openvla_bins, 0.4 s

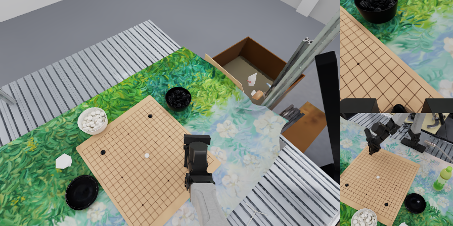R 93 184 779, 3 -29 96, 100 3 -2, 17. Camera 805, 0 -49 -87

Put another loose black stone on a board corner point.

128 129 129 128 128 128 53
